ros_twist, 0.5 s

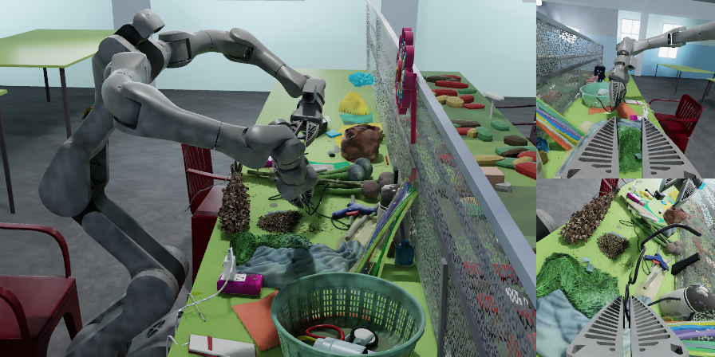R 487 -230 198, 12 69 -71, 82 33 46, 8. L 462 18 294, -11 -96 -25, -99 10 6, 39. Camera 546 -1769 827, -9 93 -34, 100 10 0

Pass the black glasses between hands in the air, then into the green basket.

right_twist: {linear: {x: 0.077, y: -0.261, z: -0.019}, angular: {x: -0.71, y: -0.42, z: 0.20}}
right_gripper: {position: 0.000}
left_twist: {linear: {x: -0.001, y: 0.000, z: 0.000}, angular: {x: 0.00, y: 0.00, z: 0.00}}
left_gripper: {position: 0.040}
